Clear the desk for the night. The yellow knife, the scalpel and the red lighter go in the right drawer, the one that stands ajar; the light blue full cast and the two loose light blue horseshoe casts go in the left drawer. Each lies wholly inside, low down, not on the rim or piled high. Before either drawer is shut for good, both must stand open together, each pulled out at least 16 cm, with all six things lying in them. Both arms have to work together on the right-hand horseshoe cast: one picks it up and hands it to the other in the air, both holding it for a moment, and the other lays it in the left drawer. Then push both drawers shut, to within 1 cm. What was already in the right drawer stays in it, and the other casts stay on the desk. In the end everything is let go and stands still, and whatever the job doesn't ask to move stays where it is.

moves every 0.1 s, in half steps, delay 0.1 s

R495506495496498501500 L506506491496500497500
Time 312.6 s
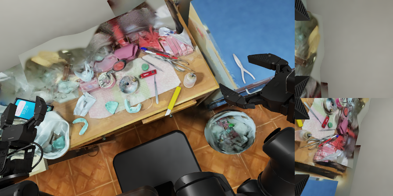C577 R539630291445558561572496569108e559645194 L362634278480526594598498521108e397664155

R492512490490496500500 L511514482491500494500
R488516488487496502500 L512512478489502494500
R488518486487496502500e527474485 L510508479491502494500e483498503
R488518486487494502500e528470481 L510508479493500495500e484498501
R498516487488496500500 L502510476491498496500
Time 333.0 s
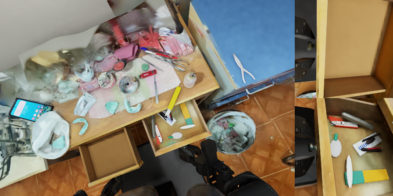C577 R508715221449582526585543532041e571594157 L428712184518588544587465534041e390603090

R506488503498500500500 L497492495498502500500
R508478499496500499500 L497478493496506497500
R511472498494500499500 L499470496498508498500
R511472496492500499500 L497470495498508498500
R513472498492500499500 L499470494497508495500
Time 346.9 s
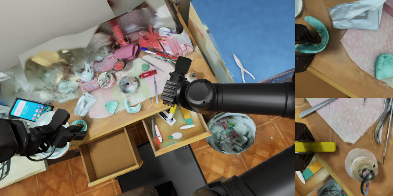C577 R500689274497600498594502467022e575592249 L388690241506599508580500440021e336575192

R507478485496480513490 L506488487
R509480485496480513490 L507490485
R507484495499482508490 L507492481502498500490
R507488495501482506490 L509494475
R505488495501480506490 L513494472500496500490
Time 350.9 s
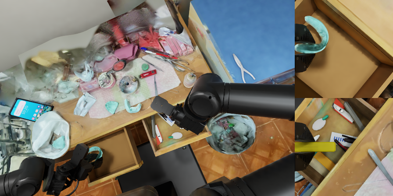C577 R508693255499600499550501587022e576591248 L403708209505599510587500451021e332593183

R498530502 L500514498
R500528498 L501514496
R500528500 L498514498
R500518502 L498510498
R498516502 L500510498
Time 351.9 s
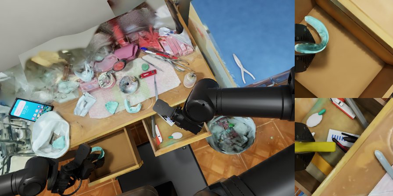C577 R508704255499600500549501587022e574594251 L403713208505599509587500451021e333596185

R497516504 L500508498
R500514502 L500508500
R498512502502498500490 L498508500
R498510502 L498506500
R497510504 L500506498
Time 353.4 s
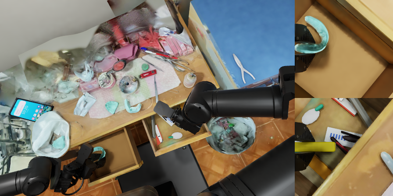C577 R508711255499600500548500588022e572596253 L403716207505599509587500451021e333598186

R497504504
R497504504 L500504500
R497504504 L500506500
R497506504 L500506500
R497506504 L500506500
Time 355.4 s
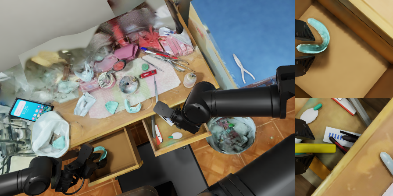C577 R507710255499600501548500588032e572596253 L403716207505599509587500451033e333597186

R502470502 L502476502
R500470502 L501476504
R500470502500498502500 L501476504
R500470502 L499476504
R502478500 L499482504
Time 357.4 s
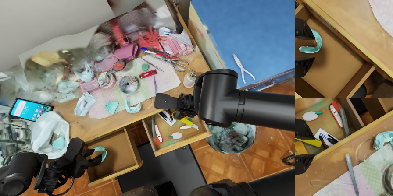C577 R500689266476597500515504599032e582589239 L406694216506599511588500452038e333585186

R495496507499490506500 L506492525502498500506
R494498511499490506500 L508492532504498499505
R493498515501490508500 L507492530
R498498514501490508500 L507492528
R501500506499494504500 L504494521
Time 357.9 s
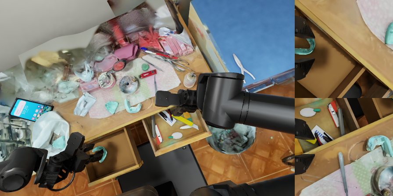C577 R497688270469595497504504600032e583589236 L408692223507599512588500453044e334583190

R501500508499494504500 L504494523504498499505
R496498513499490506500 L508494526502498498505
R497498518499490506500 L509494530
R495498517501490506500 L509494530502500500500
R493496517501490506500 L507494530504498499500
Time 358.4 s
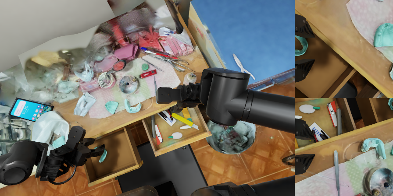C577 R495686273464593495494503600032e583588236 L410691229507599514589500454048e336581194

R498498512499492504500 L506496521
R495498517499492504500 L507496519502498500506
R490496521499490504500 L508494522502500500506
R489494526501490504500 L506494525502500498505
R487494526501490504500 L506494525
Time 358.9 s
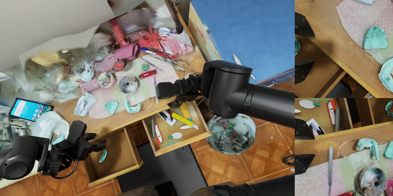C577 R492685277460591491485503599032e582589237 L412689235508598516589500454054e338580198

R487494526501490504500 L505494527
R487494526501490506500 L507494528502498500500
R493496517501494504500 L503496517
R495498517500496500500 L504496513502500500506
R490494521500494500500 L505496517502500498506
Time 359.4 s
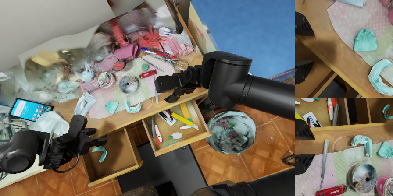C577 R489684282457590489478502597032e581589241 L413688240508598517589501455056e340579201

R485492528 L504496521
R487492526500496500500 L504496521
R488492524500494500500 L507496519
R487492528502494500500 L505496519502498500500
R485494528502494500500 L505496519
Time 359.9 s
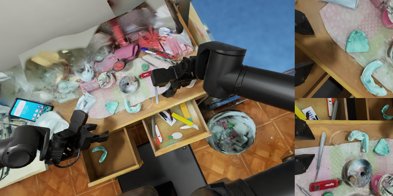C577 R486681288457590487473501596032e577590246 L415687245509598519590500456060e341579203

R485494526 L505496517
R488492524500496498500 L505496519502500498506
R488492524 L505496519502498498506
R487494528501500496500 L505496519
R487494526 L507494519
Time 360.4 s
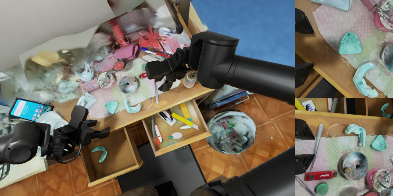C577 R482680295459590487470500595032e573590252 L416686249509598520590500457065e343578205

R485492526501498496500 L507494519
R487494526 L505496519502500498500
R487494528501500496500 L504496521
R489494526 L505496519
R485494526500498498500 L506494521502498500505
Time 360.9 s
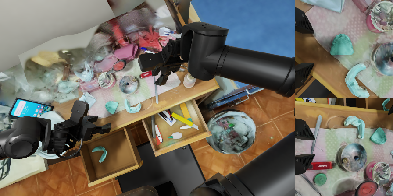C577 R478678301461591487469500595032e568590258 L417685254510597521590500457065e345577208

R487498526501498496500 L506494523502498500505
R485500526 L508494526
R488500524501500496500 L508496524502500498500
R490500523 L506496521
R490498521 L505496519
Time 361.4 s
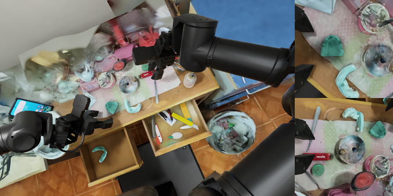C577 R474678306464592487468501595032e564590263 L419684260510597523591500458070e347577211

R493498519500500498500 L505496517500498498500
R494500511 L502496511
R497504508 L503498509502498500506
R499510506 L504498511502500500506
R499512506500498498500 L504496513500500500505
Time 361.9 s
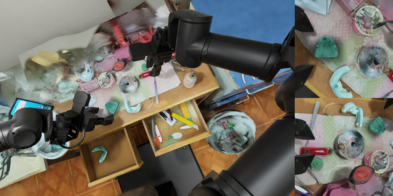C577 R473678309464593488468500595032e561590265 L420683263511597524591500458074e349576212

R499514504 L504496513
R500514500 L504496513
R502512500 L502498511
R502512502 L502498511
R502512502 L503498509502500498500
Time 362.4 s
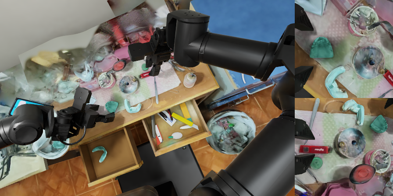C577 R472679310465593488467500594032e560591266 L421683266510597524591500458076e350576214

R502512502 L503496507
R502510502 L501498504
R502510500 L501498504
R502508500 L501498504
R502508500 L501498504
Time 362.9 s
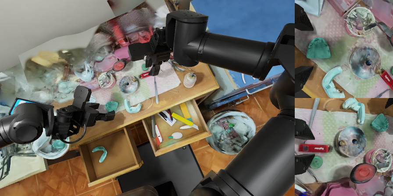C577 R472681311465593488467500594032e559591266 L421682268511596525591500458076e350576214

R502508500 L501498504
R504510501 L501498504
R504510501 L503498505
R502510502 L501498504
R502508502 L501498504
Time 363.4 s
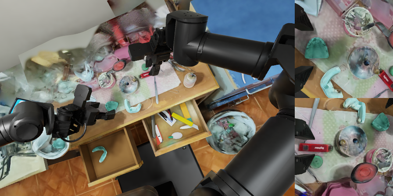C577 R472682311465593488467500594032e558592267 L422682269511596525591500458076e351576215

R502508500 L501498504
R502510500 L501498506500498500500
R502510500 L501498506
R502508500 L501498504
R504506499
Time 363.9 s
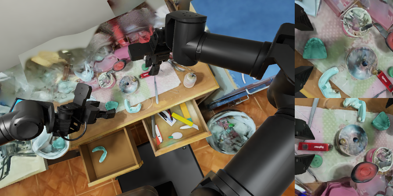C577 R471682312465593488467500594032e558592267 L422682270511596525591500459076e352576215

R504506499
R504506499
R504504499
R502504500
hold
hold
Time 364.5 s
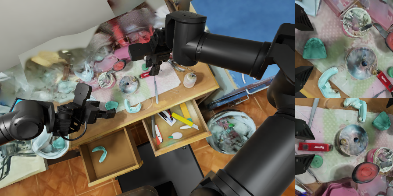C577 R472683312465593487467500594032e557592267 L422682270511596525591500459076e352576216

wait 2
R506504501501500492500 L502510502
R510508502504502487500 L501518506
R506504499504502487500 L501524504
R504504501504502487500 L499522504502500500500
R504502503504502489500 L500518502
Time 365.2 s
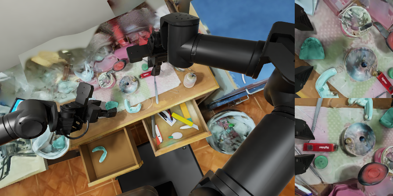C577 R474685313475596491469501595032e556591269 L423685272511596526591501459076e353578217

R498506500503500494500 L500516500
R498510500503500496500 L500514500
R499512496 L500512500
R499512496 L500510502
R499512496500500498500 L500510502
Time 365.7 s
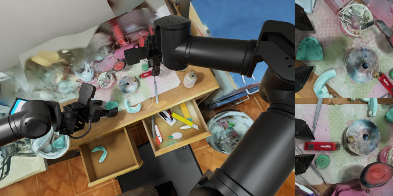C577 R474687313478597493470500595032e553592270 L423688272511596526591501459076e353580218

R500510498 L500508500
R500508498501500496500 L500508500
R500508500 L500508500
R498508500 L500508500
R500506500 L500506500
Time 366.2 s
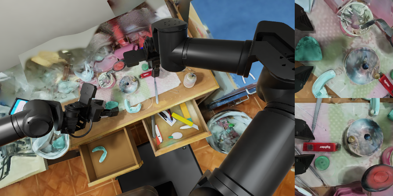C577 R474690313480598493470500595032e552592271 L423690273511596526591501459076e354581218

R498506498 L498506500
R498506500500500498500 L498506500
R500506500 L500506500
R500504500 L500506500
R502504500 L500506500
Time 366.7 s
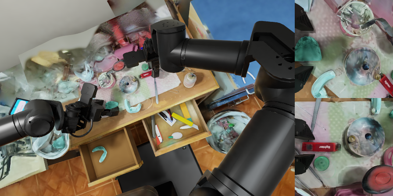C577 R474691312481598494470500595032e551593271 L423690273511596526591501459076e354581219

R500506500500502498500 L498506500
R500506500 L500506500
R498504498 L500506500
R500504498 L500506498
R500504498 L498506500
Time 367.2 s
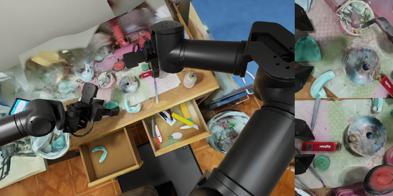C577 R474692313482598494471500596032e551593271 L423691273511596526591501459076e354582219

R498506498 L498506500
R498504498 L500504500
L500504498
R500500500500500500467 L498502498500500498460
R500500500500500500467 L498502498500500498460
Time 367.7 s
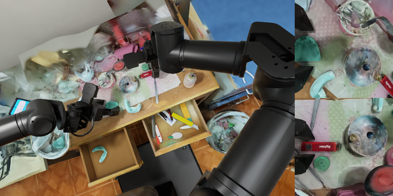C577 R474693312482598494471500596023e550593272 L423692274511596526591501459068e354582219

R498500500500500500477 L499502496498500500460
R500500500500500500479 L500502498500502500460
R500500500500500500479 L500502498500502500460
R500500500500500500479 L501502496500500500460
L501502496498500500460
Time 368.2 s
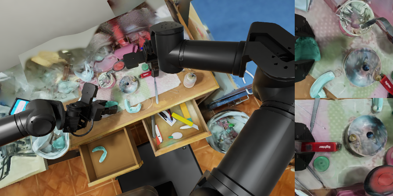C577 R474693312482598494471500596021e550593272 L423692274511596526591501459048e354582219

L501502496
hold
hold
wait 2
R500488500502496500490 L501496496
R500476500504494499490 L501490496
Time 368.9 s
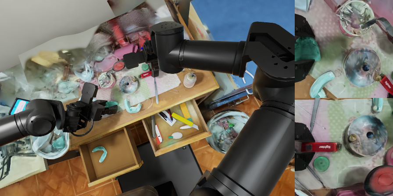C577 R474692312482598494470500595021e551593271 L423692273511596525591500459048e354582219

R500468500504492499490 L500486498
R500466500504492501490 L497480504
R500468502504492501490 L497478508
R500468500506492499490 L499478508
R500468500506492499490 L499478508
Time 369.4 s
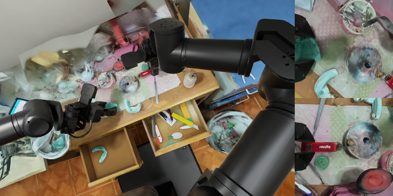C577 R474685312483599497463496593021e553590271 L423689271512596524591499459048e353580218

R502474500504494501490 L499482508
R503478496504494501490 L496484499504496499490
R504480491504492499490 L494484487504494499490
R502478488504492499490 L496486479502494500490
R504476489506492501490 L498486479502494500490
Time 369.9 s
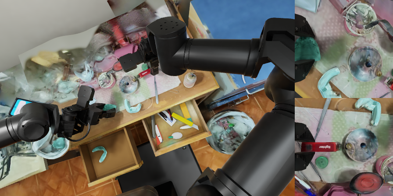C577 R474679311484599499457493590021e555587269 L423687268511596525592500461048e351579215

R506476489506492501490 L495486481502494500490
R504486491 L496490491
R503492484504496501490 L497492491
R506494477504496499490 L496492487504496499490
R509494473506494499490 L495492483504494499490
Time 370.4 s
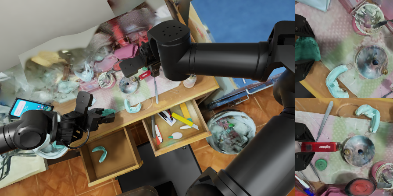C577 R475676307484599502453490588021e559586266 L422685262510596525593500464048e348579212

R507494473506494501490 L495494481502494500490
R509494471506494501490 L497494481
R509494473506494499490 L497494481502494500490
R506494477504494499490 L495494485502494500490
R506496477504496501490 L497496483
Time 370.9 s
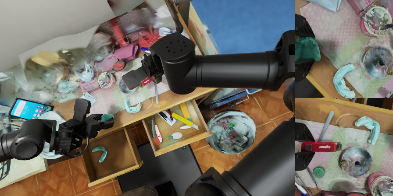C577 R477675300484598506448486584021e563586263 L421685256509596526594500467048e345580209

R509498473504498501490 L496494487502496500490
R509500471504498501490 L496494487502494500490
R507500473504496501490 L497496485502494498490
R509500473 L495496483
R509500473504498501490 L495496485502496500490
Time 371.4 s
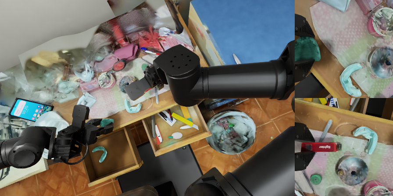C577 R479676293483598508446484582021e567587260 L421685251509596526595499470048e343581206

R507500473506498501490 L496496487
R507500471 L497496485502494500490
R506500481 L495496493
R505502483 L497498491
R508502477502502500490 L496498489502496500490
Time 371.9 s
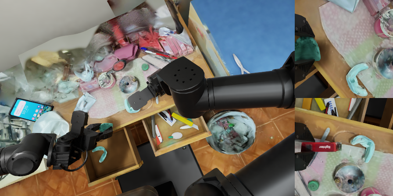C577 R480676288483598511445481582021e570587257 L420685246508596526596500472048e341583203

R510502469500504500490 L497500485
R508502469 L497500485502496500490
R507502471500504500490 L495498485502494500490
R508502469500506502490 L497498485502494498490
R508502469 L496500487
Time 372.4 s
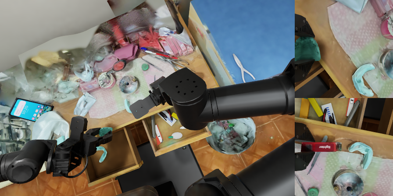C577 R483677280483598511449481584021e571588255 L420685241507596527597500476048e339584200

R507500471500504500490 L495500485502496500490
R505500483 L495498493
R502500480498504502490 L497500493502496500490
R504500478498508502490 L496504491
R507500473498510502490 L497506485500496500490
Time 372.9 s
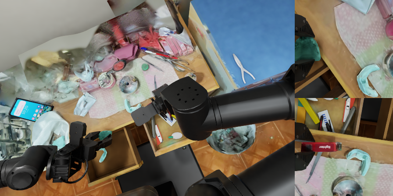C577 R484677274483598511453483587021e572588254 L419686237506596527597500477048e337587197

R505498472498510502490 L497506485500494500490
R507500473496510501490 L496504487502494500490
R505500474498510502490 L497506485
R504498478498508502490 L496504489502496500490
R504500476498508502490 L496508491
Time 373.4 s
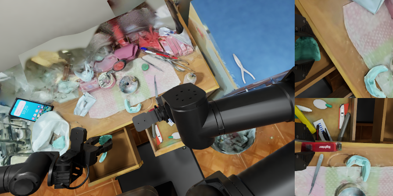C577 R486678267483598508461485591021e572588254 L419688232505596527598500480048e336590195

R506502477498512502490 L496512491502496500490
R507504475496512501490 L496514489
R504504476496512501490 L496514489500496500490
R504504476496512501490 L496514491500494500490
R503502484496510501490 L495512495
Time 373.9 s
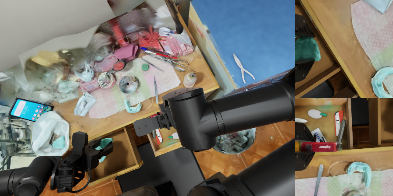C577 R488680259483598506472489595021e572589255 L418692229505596527598500483048e336593194

R504510487496510501490 L496516497
R504516487498510502490 L496520499
R506520481496510501490 L496524501
R508522479494510501490 L496524501
R508522479494512501490 L496524501502496500490e499522492
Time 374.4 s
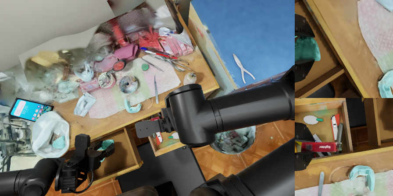C577 R489683255482598504480492598021e572590254 L418698226505596527599500483048e336597194

R507520481496510501490 L496522501e499522492
R504524487496508499490 L495520503
R503528492498506500490e495504505 L494518509
R501530492496504499490 L497520508
R503528494498504500490 L497520508
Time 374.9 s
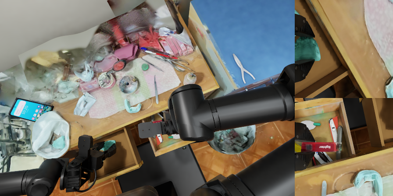C577 R490690252482598502487495599021e572592254 L418703226505596527599500484048e337602193

R501528496498504502490 L497522508
R504530491496504501490 L496522509
R503530492496506499490 L495520507
R503526492 L495518507
R501524492498502500490 L497518508
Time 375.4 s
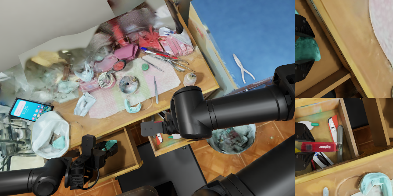C577 R490697251482598501491497600021e571594255 L418709225505596527599500484048e338605195

R501524494498502500490 L496516509
R503522496498504500490 L497514508
R500520498 L496512509
R500520498 L496512509
R501518496498502502490 L496512509
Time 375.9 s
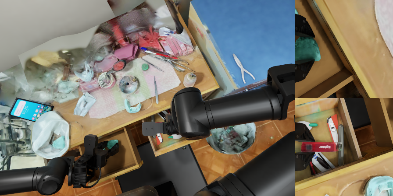C577 R490702250482598501494498600021e570595255 L418713226505596527599500484048e339607195

R501516496 L497510508
R502514498 L497508508
R502512498 L496506509
R500510498500502500490 L496506509
R498510498 L496506509
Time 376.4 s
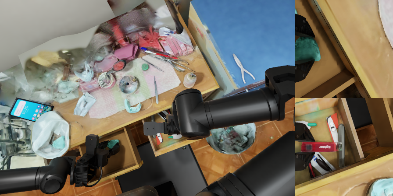C577 R491705250481598500495499600021e570597255 L418715226505596527599500484048e339608196

R498508498 L496506509
R500508498 L496504509
R500508500498502500490 L496502509
R500506498 L496502509
R498506500 L496502509
